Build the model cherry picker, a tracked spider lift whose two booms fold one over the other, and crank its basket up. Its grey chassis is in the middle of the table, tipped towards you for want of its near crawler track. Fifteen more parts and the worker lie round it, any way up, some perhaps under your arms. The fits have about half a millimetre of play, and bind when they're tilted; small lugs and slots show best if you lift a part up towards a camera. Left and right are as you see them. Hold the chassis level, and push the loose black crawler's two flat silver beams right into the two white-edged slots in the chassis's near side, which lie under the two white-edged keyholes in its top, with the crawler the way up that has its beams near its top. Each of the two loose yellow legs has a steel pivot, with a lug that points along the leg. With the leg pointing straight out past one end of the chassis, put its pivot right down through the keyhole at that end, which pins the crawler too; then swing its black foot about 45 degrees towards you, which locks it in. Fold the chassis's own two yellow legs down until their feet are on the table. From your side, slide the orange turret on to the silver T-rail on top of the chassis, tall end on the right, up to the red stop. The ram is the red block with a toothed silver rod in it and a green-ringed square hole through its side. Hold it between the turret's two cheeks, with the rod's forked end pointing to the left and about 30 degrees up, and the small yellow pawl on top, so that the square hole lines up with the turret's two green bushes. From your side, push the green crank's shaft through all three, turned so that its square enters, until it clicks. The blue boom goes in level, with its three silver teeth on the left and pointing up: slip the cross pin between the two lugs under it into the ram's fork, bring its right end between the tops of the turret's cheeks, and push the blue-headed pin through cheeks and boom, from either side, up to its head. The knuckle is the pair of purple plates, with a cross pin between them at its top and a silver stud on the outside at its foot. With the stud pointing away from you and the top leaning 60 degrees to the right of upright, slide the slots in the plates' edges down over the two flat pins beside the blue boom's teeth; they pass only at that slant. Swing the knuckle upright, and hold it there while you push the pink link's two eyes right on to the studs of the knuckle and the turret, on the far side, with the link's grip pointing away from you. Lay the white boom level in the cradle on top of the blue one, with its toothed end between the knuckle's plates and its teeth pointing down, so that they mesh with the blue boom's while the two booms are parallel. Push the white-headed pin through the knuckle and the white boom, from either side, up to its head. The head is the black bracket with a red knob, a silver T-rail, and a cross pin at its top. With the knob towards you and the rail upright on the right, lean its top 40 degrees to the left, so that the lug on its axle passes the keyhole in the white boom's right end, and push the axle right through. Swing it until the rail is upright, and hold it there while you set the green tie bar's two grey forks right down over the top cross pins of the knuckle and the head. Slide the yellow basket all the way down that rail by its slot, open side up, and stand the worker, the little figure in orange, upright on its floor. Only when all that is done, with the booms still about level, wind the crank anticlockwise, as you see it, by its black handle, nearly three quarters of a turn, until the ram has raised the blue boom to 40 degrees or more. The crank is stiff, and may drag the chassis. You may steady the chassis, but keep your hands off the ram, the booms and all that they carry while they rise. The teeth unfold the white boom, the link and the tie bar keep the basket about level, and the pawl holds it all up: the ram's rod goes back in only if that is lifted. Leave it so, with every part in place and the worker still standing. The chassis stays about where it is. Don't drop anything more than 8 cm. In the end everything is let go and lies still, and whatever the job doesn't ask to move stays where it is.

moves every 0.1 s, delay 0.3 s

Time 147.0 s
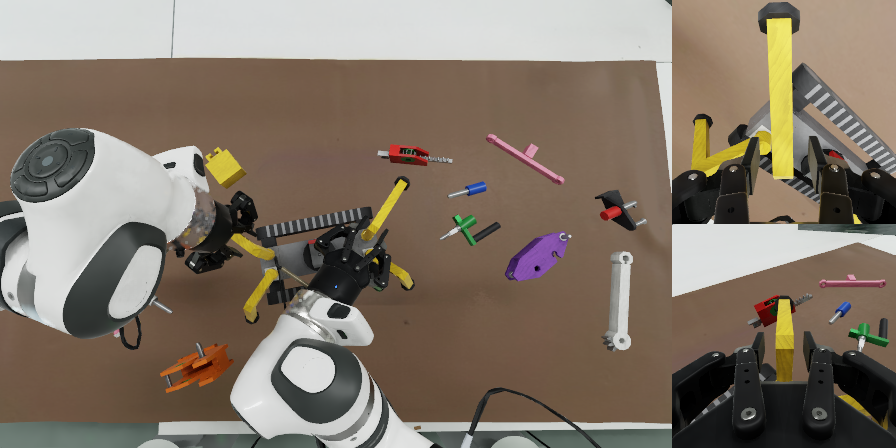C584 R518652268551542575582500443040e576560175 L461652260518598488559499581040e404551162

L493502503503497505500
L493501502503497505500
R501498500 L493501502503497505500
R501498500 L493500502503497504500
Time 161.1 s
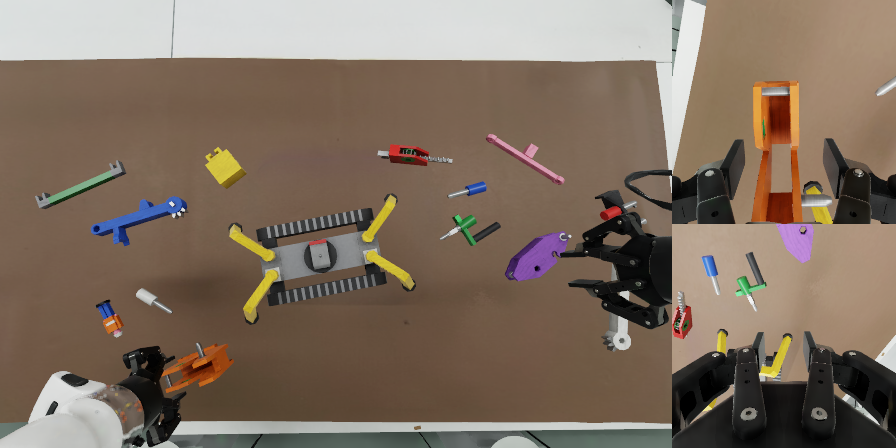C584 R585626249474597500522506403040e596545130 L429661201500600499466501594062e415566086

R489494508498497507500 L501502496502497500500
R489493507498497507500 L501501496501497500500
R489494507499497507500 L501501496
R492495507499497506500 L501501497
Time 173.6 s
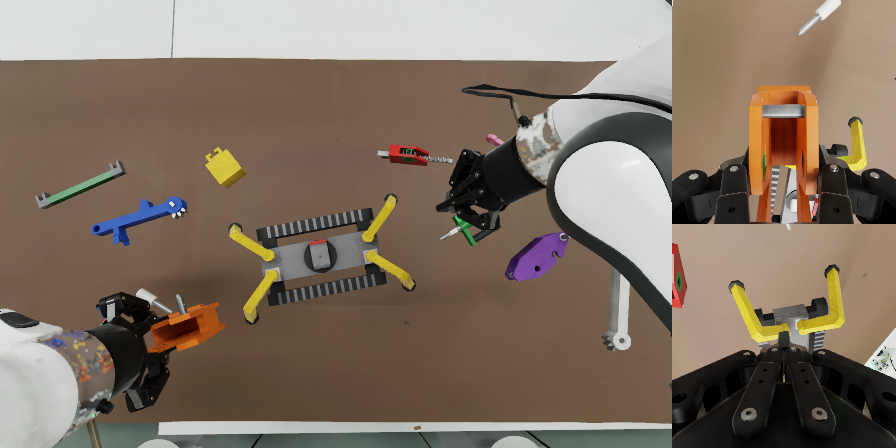C584 R541641274460589478510480402000e597556175 L441626228501600503469498595039e422556107

R462516516492503502500 L544487521498501500490
R468513514493502502500 L539489517
R468516512492503501500 L542493516497501500490
R469519510491503500500 L546497515497502500490
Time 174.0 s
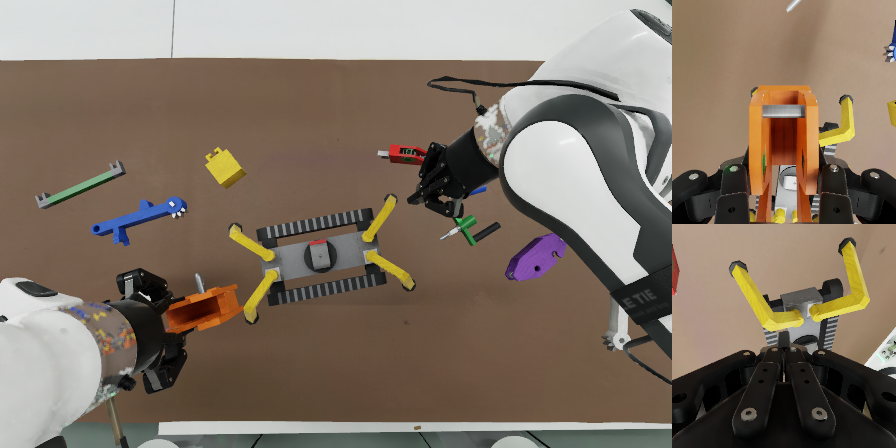C584 R530646278458587474507475404000e595562184 L449621235501600503471497596039e421553115

R466522508490504500500 L551499516497502499490
R472518506492503500500 L545500512498502499490
R477518503493501500500 L547505511498502498490
R482517500494500500500 L549510510
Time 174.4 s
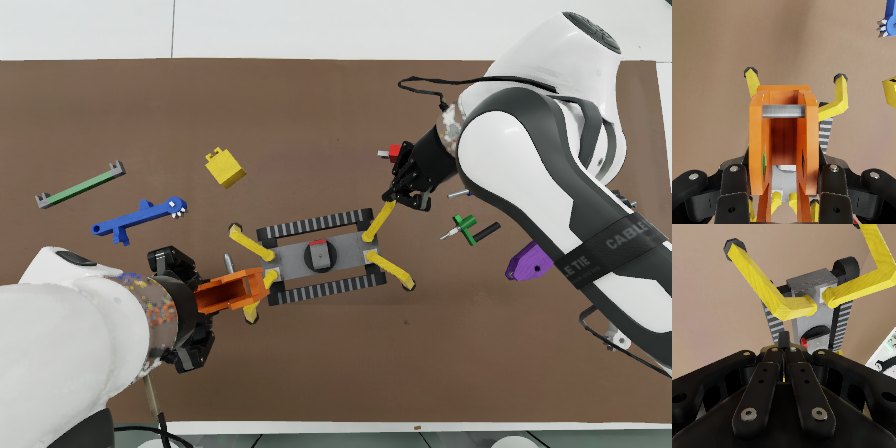C584 R521653280457585469503468405000e592568191 L459619240500600502473498596039e420551124

R483517498494500499500 L555514510499502498490
R487512498495500499500 L549513508
R488512497497500500500 L548518504499502497490
R490512496 L547524501499502497490
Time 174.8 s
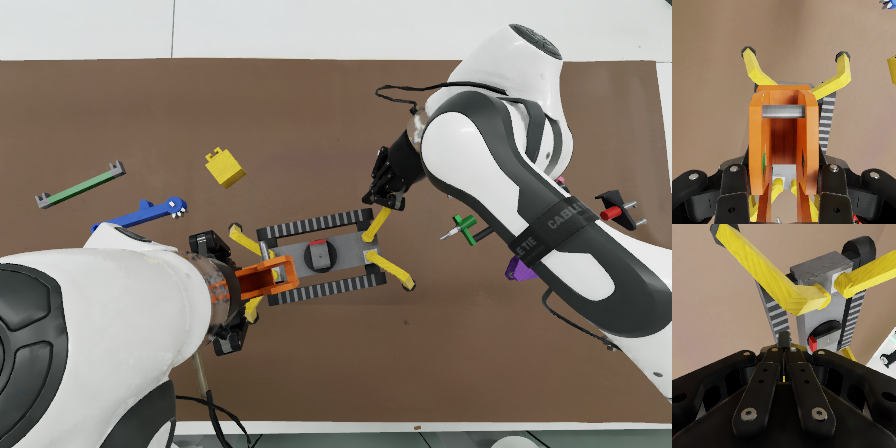C584 R514661279456583465502462407000e589574196 L469621244499600502475498597039e418549134

R491514495 L549530499499502497490
R492511496 L544526496499502497490
R492513494 L541529491499502496490
R491514492 L538532488499502496490
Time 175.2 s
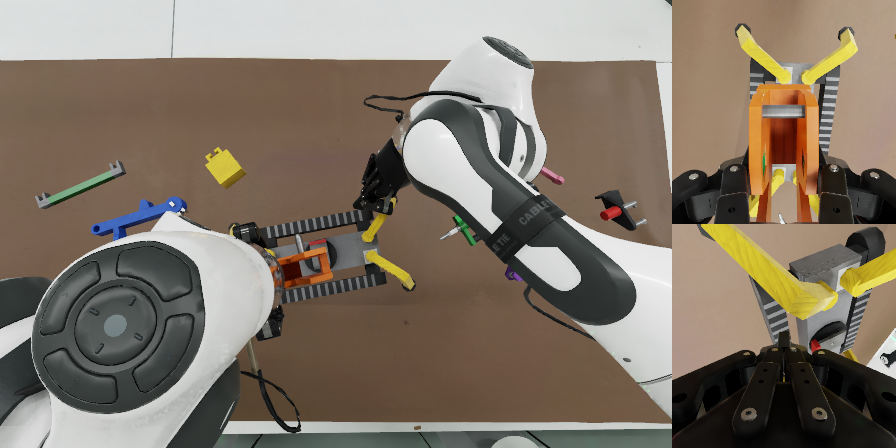C584 R510665278457582463502460408000e587577198 L479628247498600502478498597039e415549144

R490516491 L537539485499502496490
R492513492 L533535483499502497490
R495508494 L531538479498502497490
R498502497 L527536477499502497490
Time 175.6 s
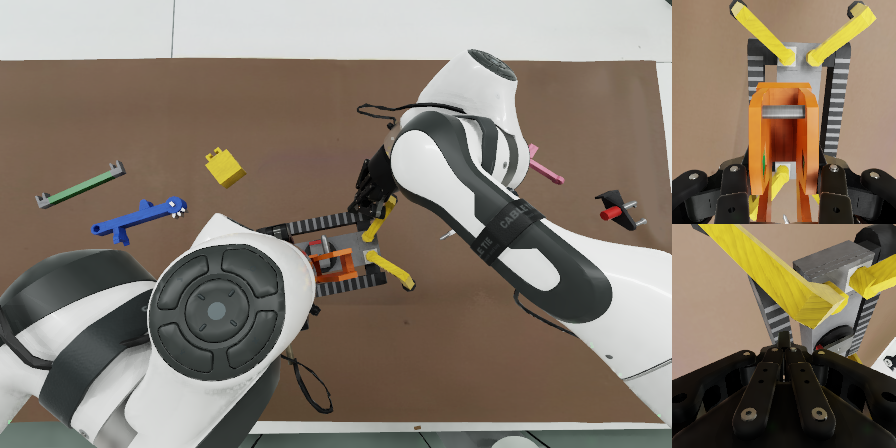C584 R508670276457582463502460408000e586577198 L486636247499600502479497598039e410550153

R499499499 L524534477499501497490
R499497499 L521531478
R499497499 L519525480
R499497499 L517521485
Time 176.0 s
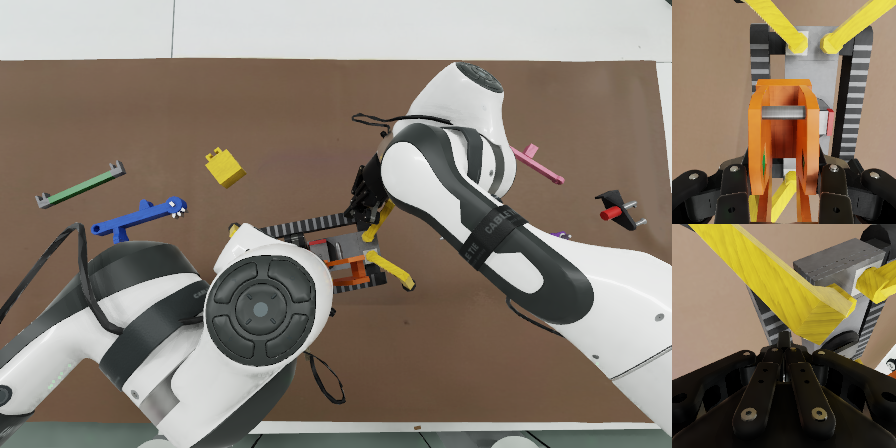C584 R507673275458583463502460408000e586578198 L490646244501600501481500598039e407551160

R499497499 L516518489
R500497499 L515516491
R500497499 L515515492e503503506
R500497499 L515514491e505502505
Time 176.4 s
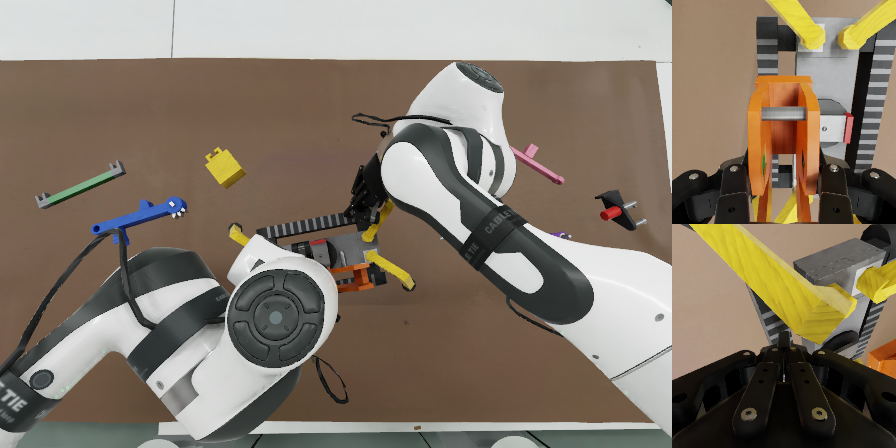C584 R507673275457583463502460408000e586578198 L490652242500600501482499598039e406551162

R500498499 L515514491
R500498499 L515513490
R501498499 L513513490
L512513490
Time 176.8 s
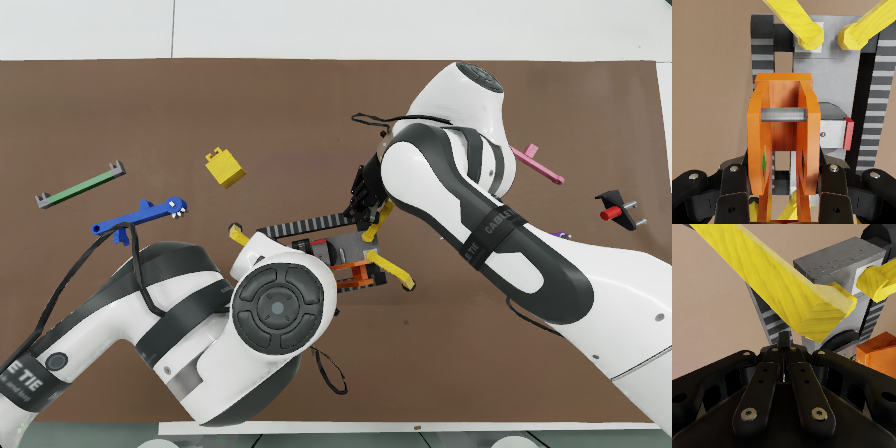C584 R506672275457582463502460409000e586578198 L491655243501600501481500598039e406552164

L512513490
L512513489
L512513489
L512513490
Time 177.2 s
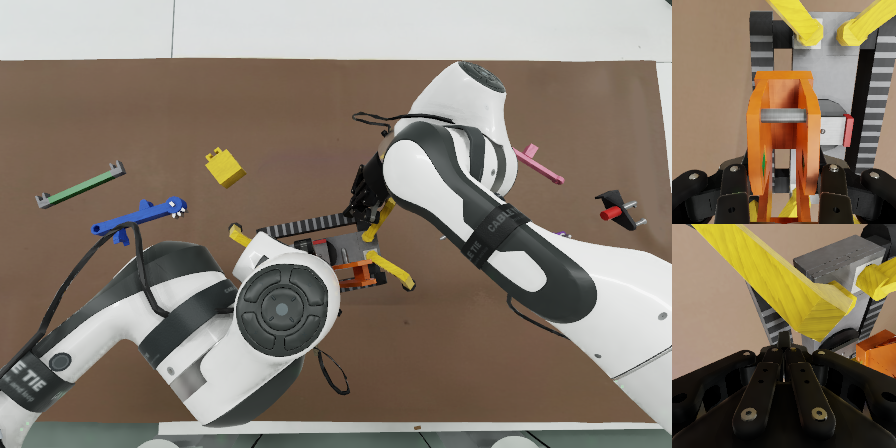C584 R506672275456582463502460409000e586578198 L491654243501600501482499598039e406552164

L512513489
L512513490
L512513490
L512513489
L512513489
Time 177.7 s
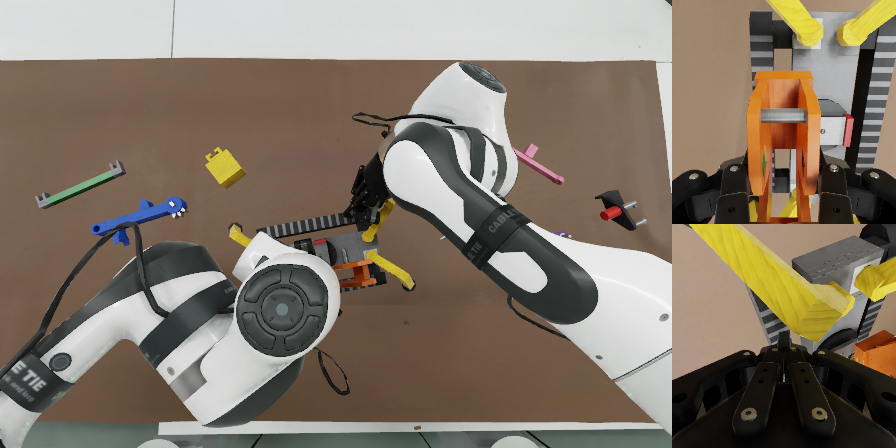C584 R506672275456582463502460409000e586577198 L491654243501600501482499598039e406552164

L512513490
L511508490
L509503490
L508498490500500499490
L507493490
L507491490501500497490
L508489489501500495490
L510491488502501491490
L511496487504501490490
L509502485505501489490
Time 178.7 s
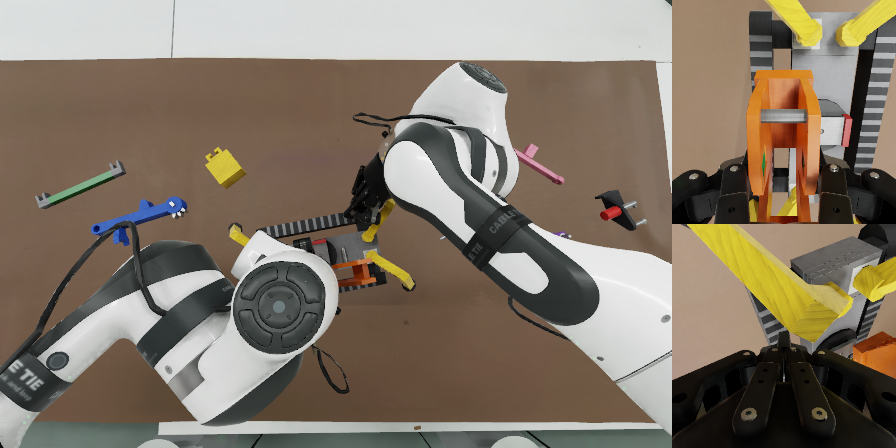C584 R507672275456582463502460409000e586577198 L491654244503600500481501598039e406552163

L507507484506500490490
L505509485506500490490
L504509488507499490490
L502509491506499493490
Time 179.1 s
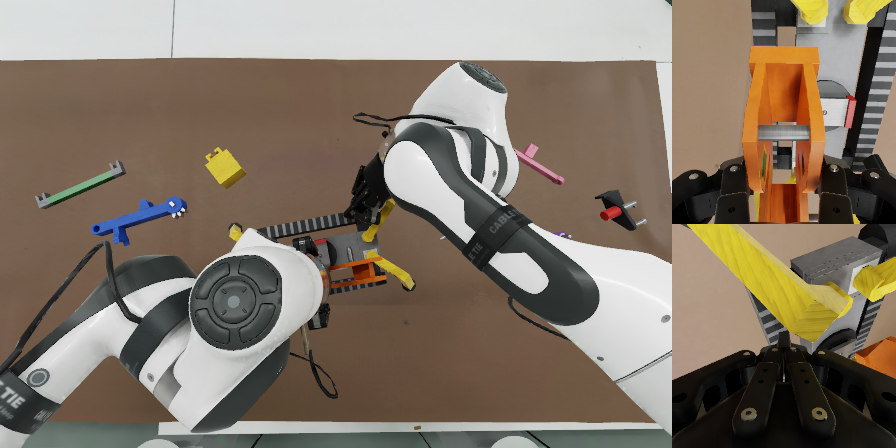C584 R507672275456582463502460409000e586577198 L494652243517599500482503598039e408550157

L500510494505499496490
L502508493504499498490
L504508494503499498490
L505508494
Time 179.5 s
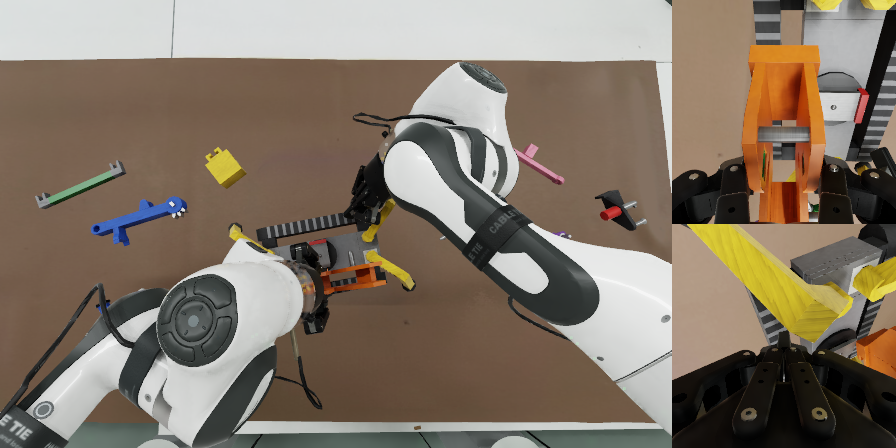C584 R507672275456582463502460409000e586577198 L494655242525597503482501598039e411549151

L505509494
L505509494
L505509494
L504509494
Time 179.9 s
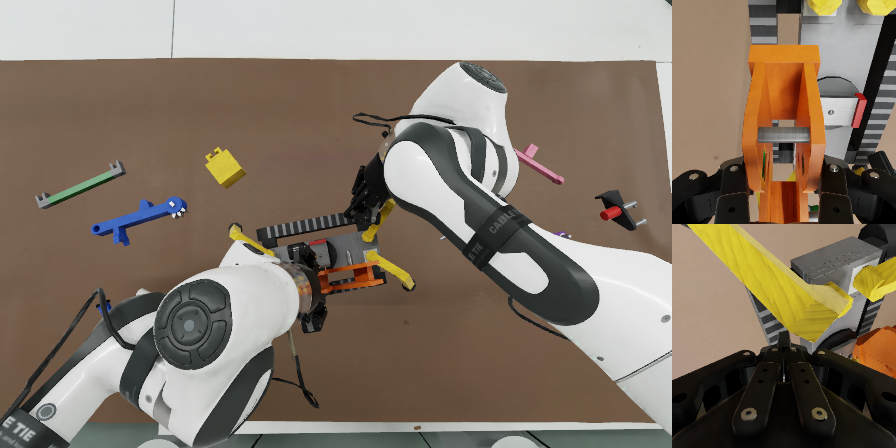C584 R507672275456582463502460409000e586577198 L494656243526596504482500598039e411549151

L504509494
L504509494
L504509494
L504509494
L504509494
L504505492
L503502490501500499490
L503499488
L503495486500500500490
L503491484
L503487482
L504483480
L505481480
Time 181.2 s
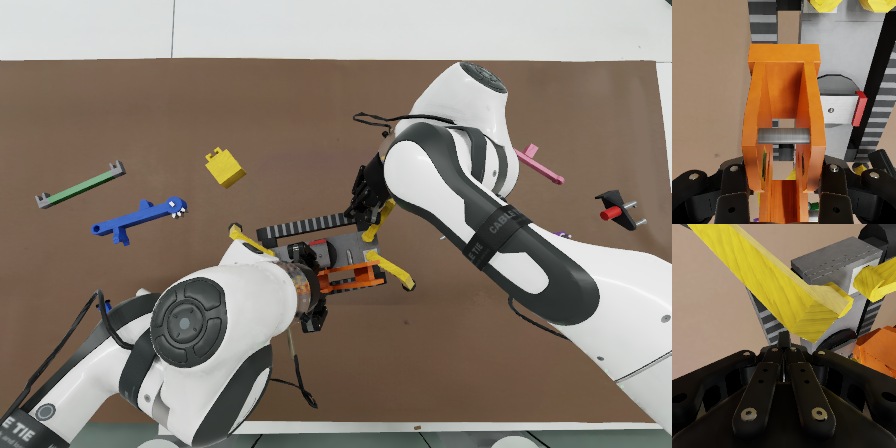C584 R507672275456582463502460409000e586577198 L494655243527596504482501598039e411549150

L506484482
L506489484
L505493486
L505496487
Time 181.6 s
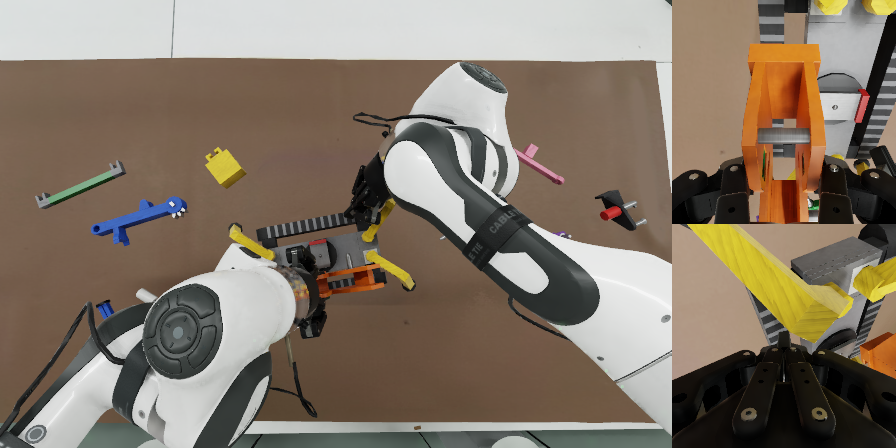C584 R507672275456582463502460409000e586577198 L494652241526596504481501598039e413549146

L505497487
L506497487
L505497488
L502498492
